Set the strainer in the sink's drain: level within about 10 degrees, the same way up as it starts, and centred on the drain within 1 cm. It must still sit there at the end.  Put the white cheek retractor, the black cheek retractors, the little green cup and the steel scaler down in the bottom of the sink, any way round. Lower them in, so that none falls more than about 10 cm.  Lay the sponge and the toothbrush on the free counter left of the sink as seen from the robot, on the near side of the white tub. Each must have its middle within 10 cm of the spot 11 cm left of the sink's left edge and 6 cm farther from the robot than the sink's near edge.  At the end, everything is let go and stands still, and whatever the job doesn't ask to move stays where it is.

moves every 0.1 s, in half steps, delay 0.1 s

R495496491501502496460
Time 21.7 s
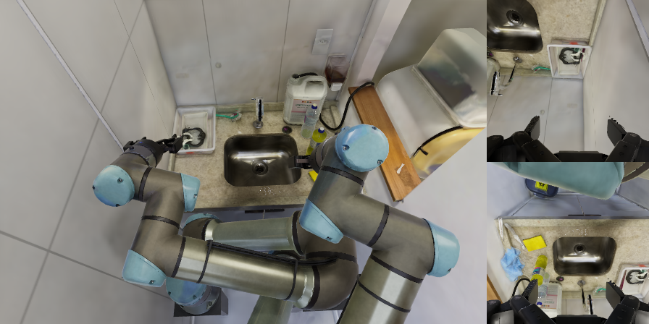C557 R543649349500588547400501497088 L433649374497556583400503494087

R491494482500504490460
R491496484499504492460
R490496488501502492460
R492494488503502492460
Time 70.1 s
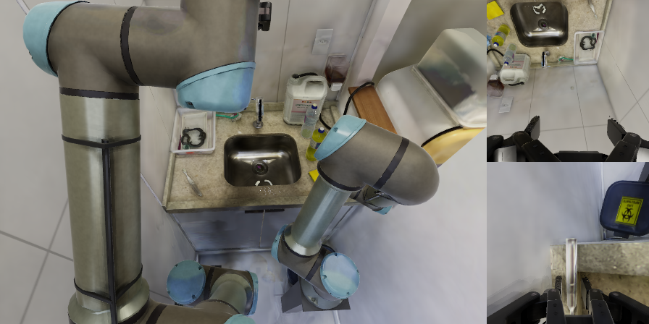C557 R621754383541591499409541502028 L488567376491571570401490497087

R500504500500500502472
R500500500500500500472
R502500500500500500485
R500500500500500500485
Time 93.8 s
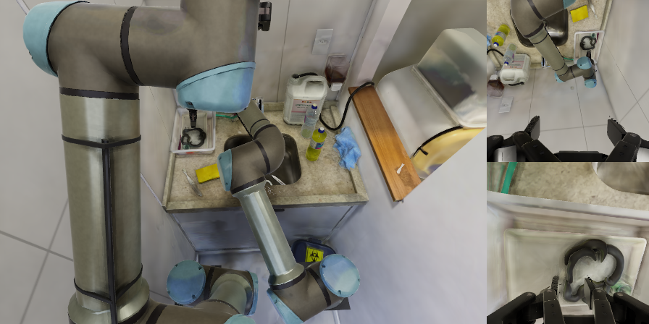C557 R429740467485599497516500401036 L488567376491571570401490497087

R492528501502494500500
R494530501500494500500
R494530499
R494528499
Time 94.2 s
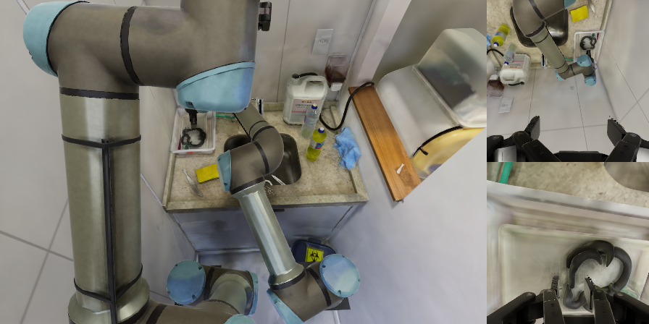C557 R428745468485599497520500402036 L488567376491571570401490497087

R494526497
R494526497
R496520497
R494518497
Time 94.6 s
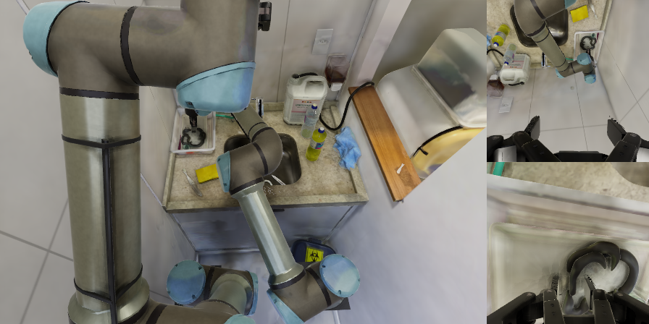C557 R428750468485599497521500402036 L488567376491571570401490497087

R496510497500500500464
R496506497500500500464
R498502500500500500464
R498500500500500500480
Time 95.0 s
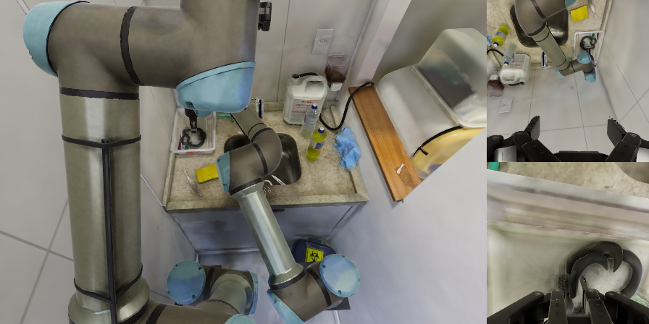C557 R427751467485599497520500402016 L488567376491571570401490497087

R500500500500500500489
R500500498500500500489
R500500498500500500489
hold
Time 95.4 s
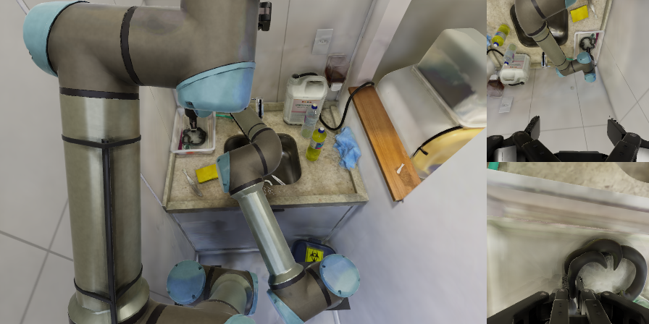C557 R427751467485599497520500402011 L488567376491571570401490497087

hold
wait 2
R500488500
R500478500
R500468502
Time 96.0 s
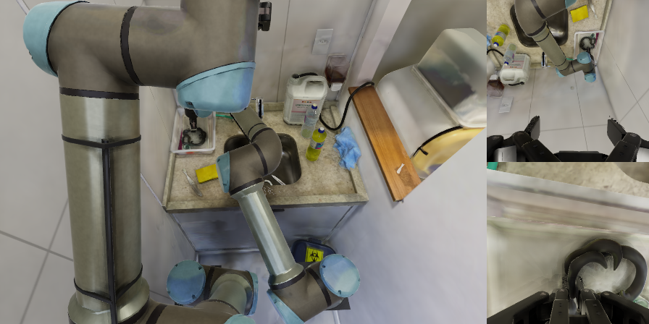C557 R427751467485599496520500402011 L488567376491571570401490497087

R499464504
R499464504
R500464502
R500464502
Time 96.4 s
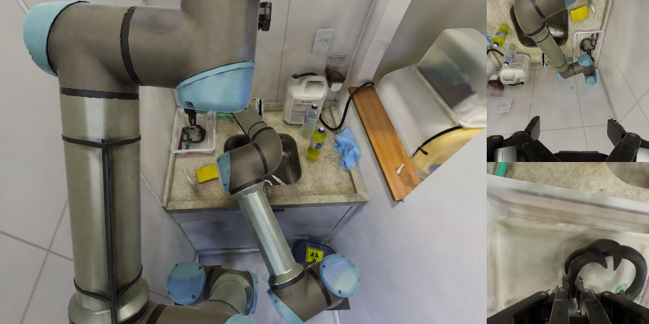C557 R427746467485599496520499402011 L488567376491571570401490497087

R500464502
R498474502
R500486502
R500494502
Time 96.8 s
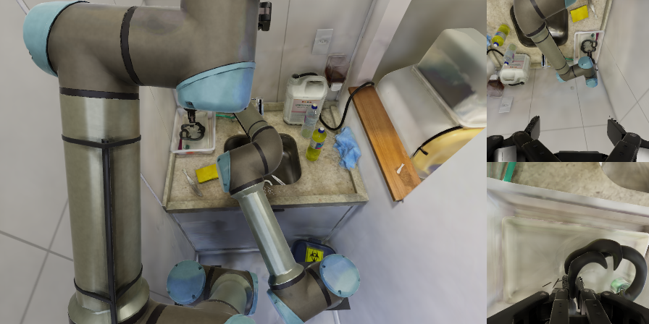C557 R427741467485599496520499402011 L488567376491571570401490497087

R500496502
R500496502
R500496502
R500496502
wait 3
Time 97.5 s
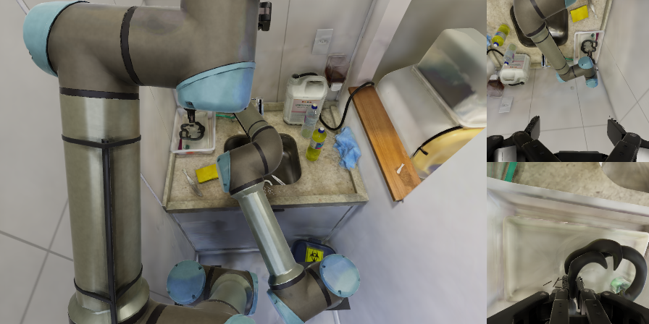C557 R427740467485599497520500402011 L488567376491571570401490497087

hold
R504498501
R514492500
R533484499
R552476495500504500490
R567468489
R579464479500506498490
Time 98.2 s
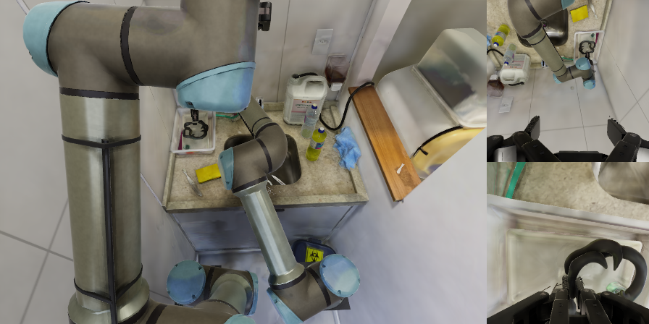C557 R433737467485599497519500402011 L488567376491571570401490497087

R590460471500506498490
R600462458500508498490
R609462445498506498490
R611468432498506498490
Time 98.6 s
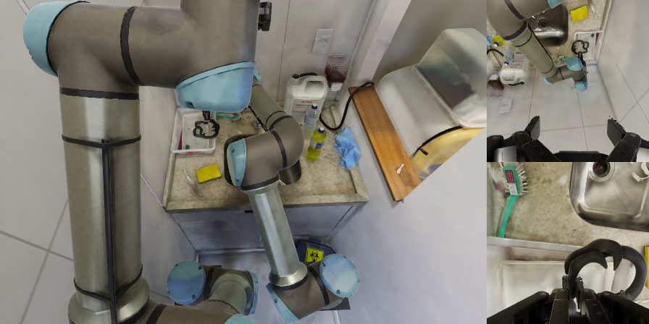C557 R450729461485599498515500401011 L488567376491571570401490497087

R613472422498506498490
R610480411500508500490
R605484406500508498490
R596492401500506498490
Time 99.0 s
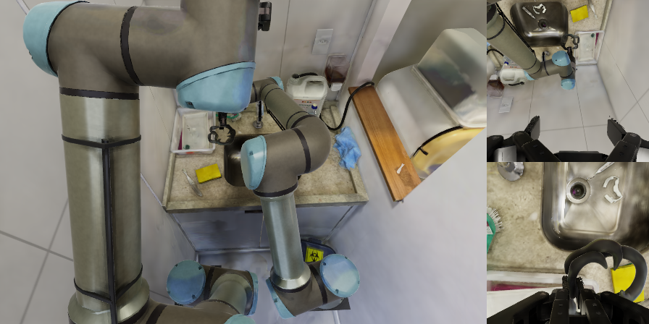C557 R470724446486599498511500401011 L488567376491571570401490497087

R585496405500506498490
R574502411
R559504425498504500490
R545506441
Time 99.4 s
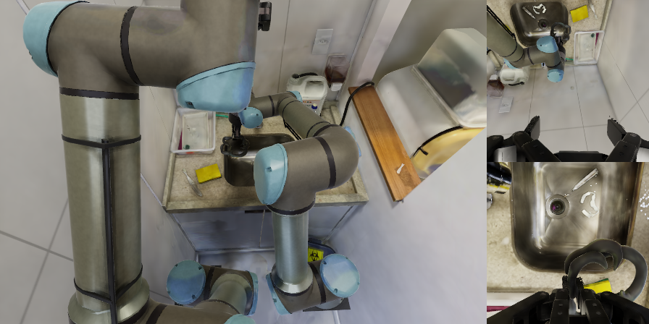C557 R484723430487599499508500400011 L488567376491571570401490497087

R527506462498502500490
R511504482
R503504496
hold
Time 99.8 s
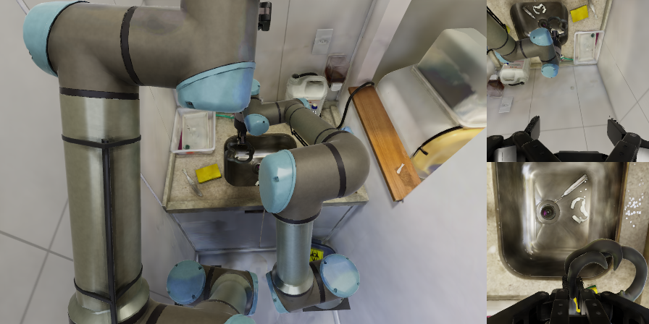C557 R489723423487599499507499400011 L488567376491571570401490497087

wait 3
R501518504500504500490
R503560517500512498490
R509620530499522496490
R516676535497532493490
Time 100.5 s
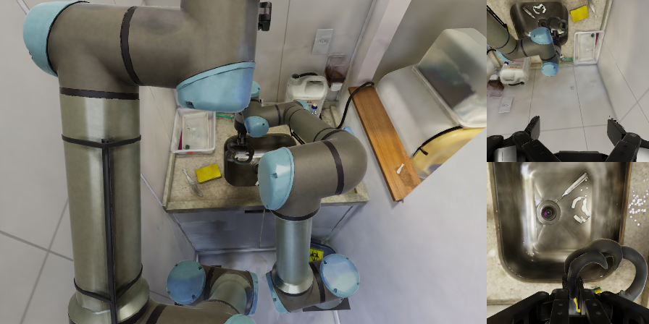C557 R489730426487599500502500400011 L488567376491571570401490497087

R522710528497538491490
R526726515499542492490
R529722499499542492490
R531700485499538494490
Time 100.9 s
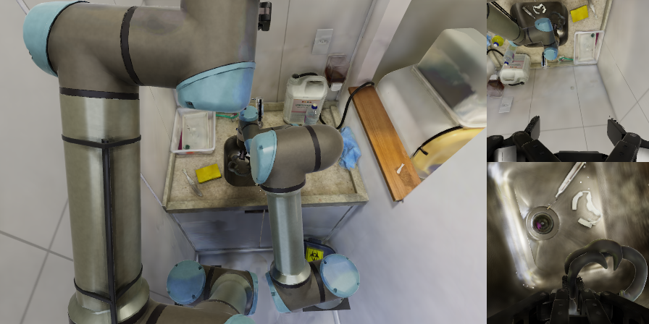C557 R493766430492600501479500402011 L488567376491571570401490497087

R526658478499530494490
R519602481499520496490
R508546489500508498490
R503512494
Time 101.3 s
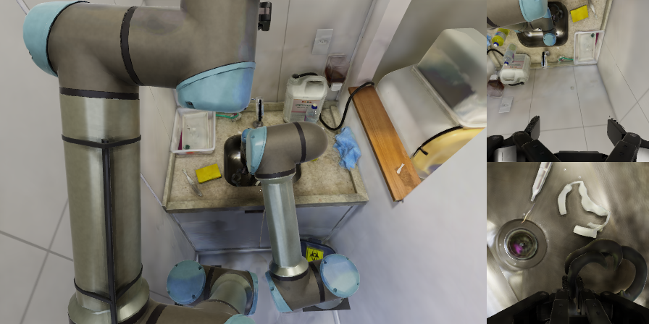C557 R497792428495600502462500408011 L488567376491571570401490497087

hold
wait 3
R500510500
R500518500
R500516500
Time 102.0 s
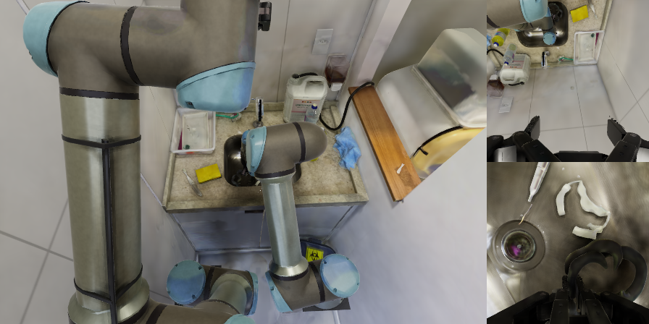C557 R497794427495600503462500408011 L488567376491571570401490497087

R500514500
R500514502
R500514502500500500517
R500508500500500500517
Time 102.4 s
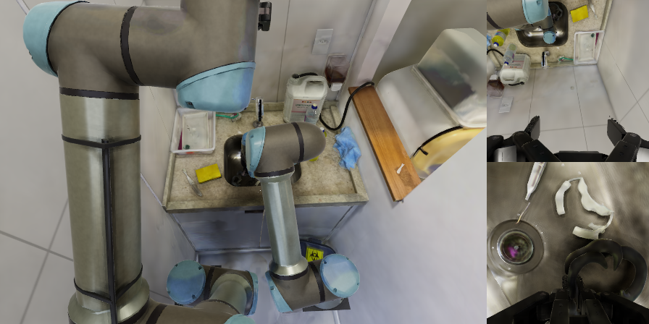C557 R497797427495600502462500408011 L488567376491571570401490497087

R500502500500500500517
R500502500500500500509
R500494498
R500486498
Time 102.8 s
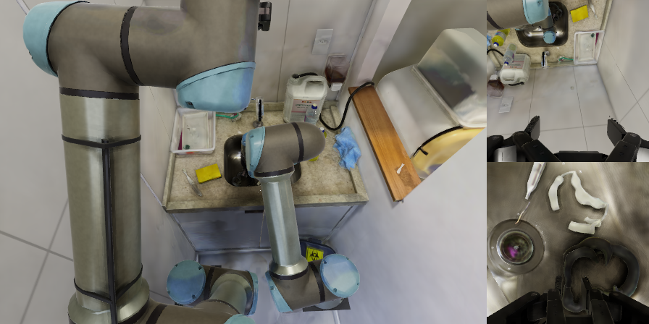C557 R497797427495600503462501408028 L488567376491571570401490497087

R500474498
R500468502
R500464500500500500519
R500464500500500500519
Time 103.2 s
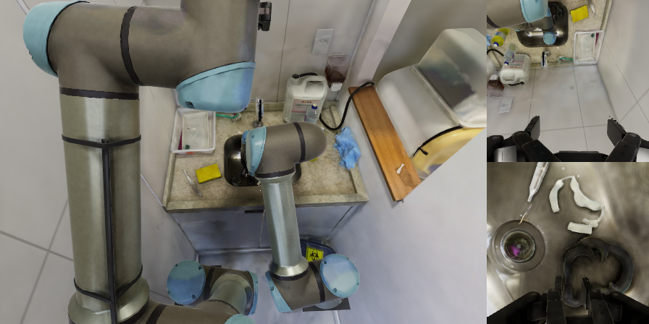C557 R497793427495600502462500408028 L488567376491571570401490497087

R500476500500500500519
R500490500500500500507
hold
hold
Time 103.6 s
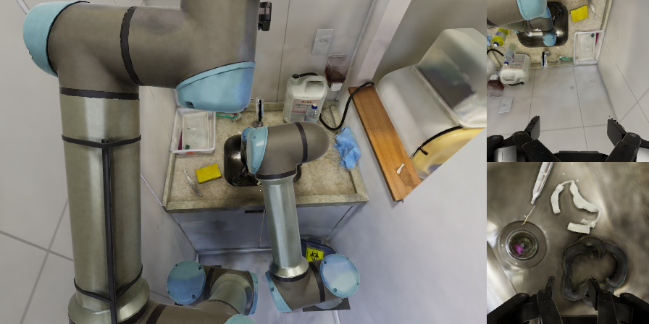C557 R497789427495600502462500408047 L488567376491571570401490497087

R495494503500504500500
R485478508498510500500
R469452515498522502500
R452426520498530502500
R441406522497540504500
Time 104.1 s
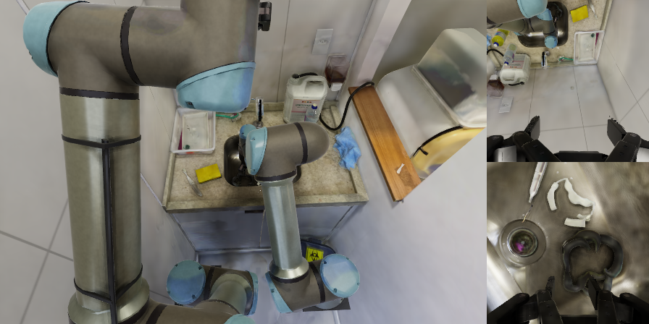C557 R494784429495600502454499411047 L488567376491571570401490497087

R432388519497544504500
R427376514495548503500
R426370506495548503500
R429372500495548503500
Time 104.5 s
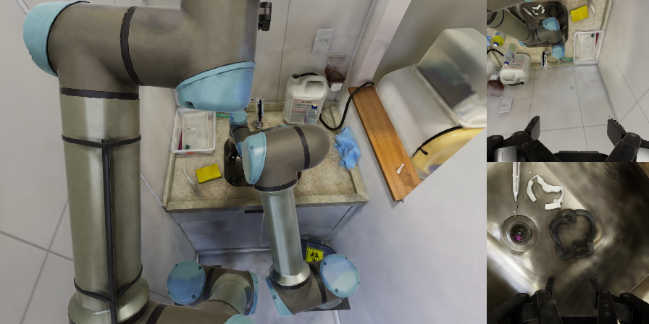C557 R482765432494600501431496427047 L488567376491571570401490497087

R436378493496544501500
R445392491496536501500
R457416489498528502500
R473446491500518502500
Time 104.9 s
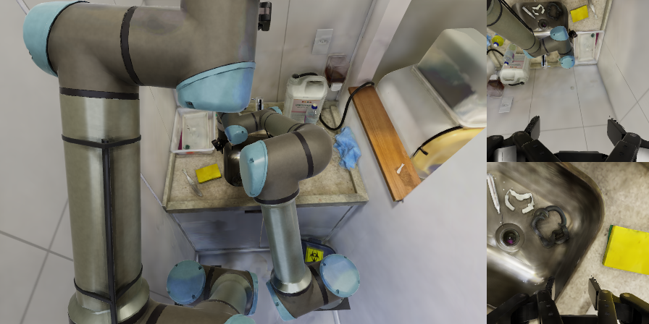C557 R471744431493600499415493448047 L488567376491571570401490497087

R487474496500508500500
R496490499
hold
hold
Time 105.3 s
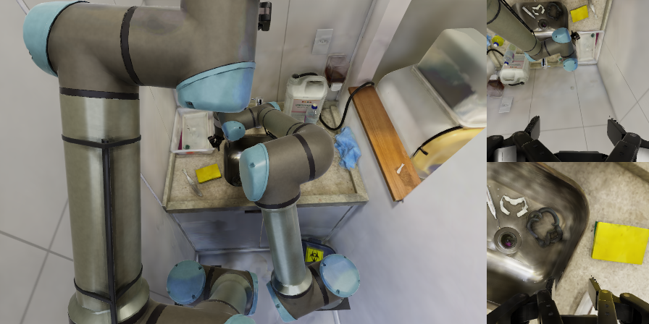C557 R469739430492600500412493453047 L488567376491571570401490497087

hold
R489498504500504500500
R462498518500510500500
R423498534498522502500
R389502542498530502500
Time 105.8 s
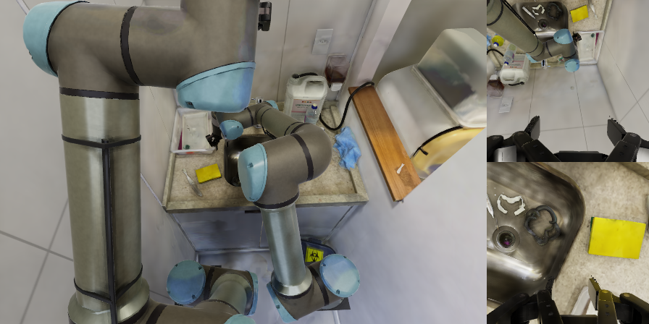C557 R465738432492600500410493456047 L488567376491571570401490497087

R365504542495538503500
R352508536496540501500
R352510525495542503500
R366512514496538501500
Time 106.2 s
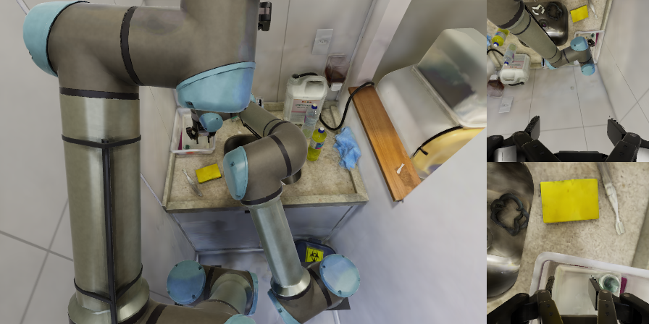C557 R441739439491600500403491478047 L488567376491571570401490497087

R394512504496530501500
R431510500496518501500
R470508499498508502500
R492506499
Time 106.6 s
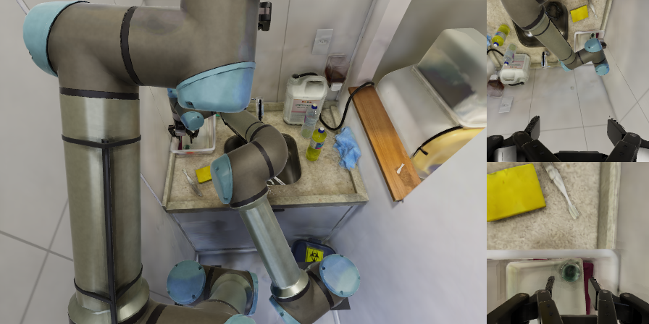C557 R423740440490599500401490495047 L488567376491571570401490497087

R500504498
R500504498
hold
hold
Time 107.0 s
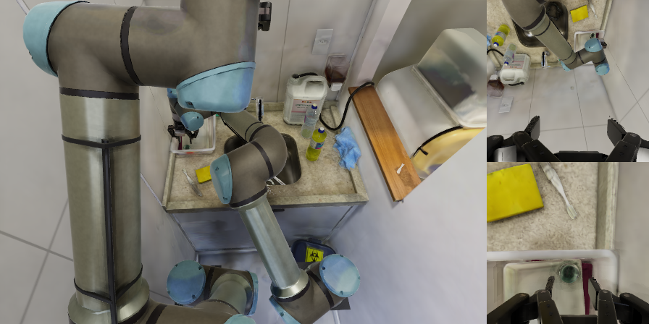C557 R423740440490599499401490496047 L488567376491571570401490497087

hold
R498512500
R496524497
R497534495
R497534495
R496534497
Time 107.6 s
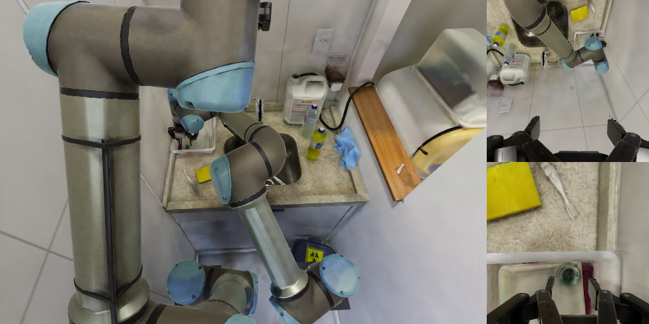C557 R423744440489599499401489496047 L488567376491571570401490497087

R496534497
R498532498
R498530500
R498524500
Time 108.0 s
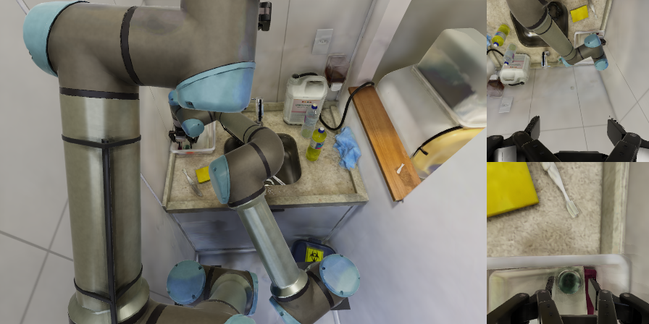C557 R422750440489599499401489496047 L488567376491571570401490497087

R498522500
R498510500500500500460
R500508498500500498460
R500502498500500498460
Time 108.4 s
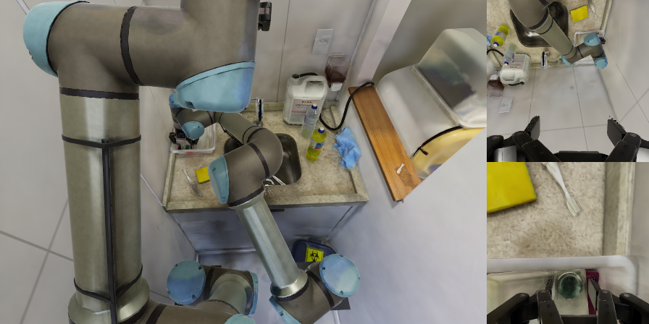C557 R422752440489599499401489496040 L488567376491571570401490497087

R500502498500500498467
R500502500500500500467
R500502500500500500467
hold
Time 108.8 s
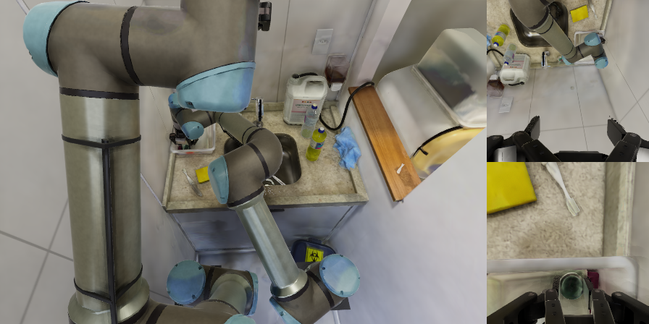C557 R422753440490599500401490496033 L488567376491571570401490497087

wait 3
R502490500
R502480500
R502470500
R499460504
R499458504
R499460504
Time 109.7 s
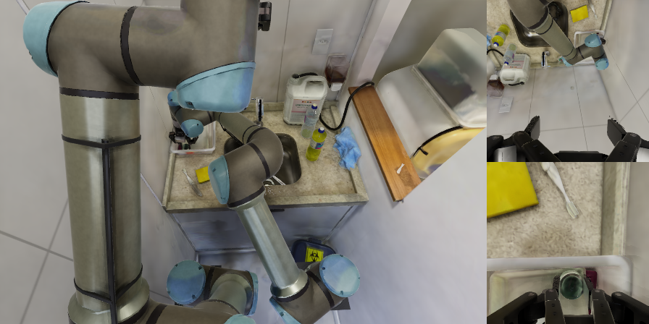C557 R422749439490600499401490496033 L488567376491571570401490497087

R499460504
R499460504
R500458502
R500460502
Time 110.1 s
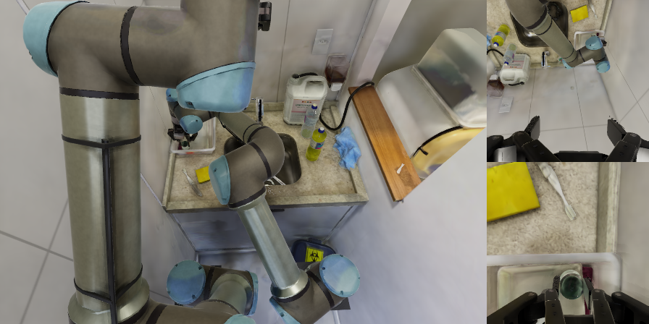C557 R422744439490600499401490496033 L488567376491571570401490497087

R500470502
R499482504
R499490504
R499490504
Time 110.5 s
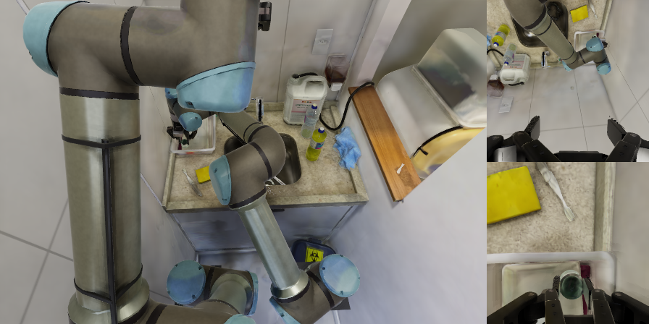C557 R422740439490600499401490496033 L488567376491571570401490497087

R500492502
R500492502
R500494502
R500496502
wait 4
R525494508500498500490
R591482524502490500490
